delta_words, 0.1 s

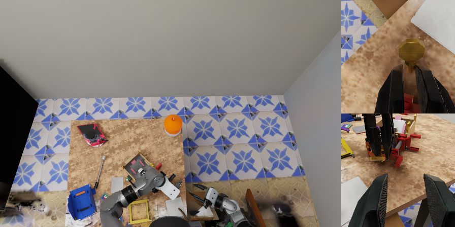R 114 1055 152, -87 21 45, 46 -1 89, 33. L 20 1086 161, 41 90 -10, -62 20 -76, 10. Camera 1146, 1 90 44, 100 -2 0

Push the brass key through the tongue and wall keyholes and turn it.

R left 18 down 11 near 25 tipaway 7 ccw 3 tipleft 6 open 1 L right 9 up 10 near 25 tipnear 8 ccw 8 tipright 10 close 10
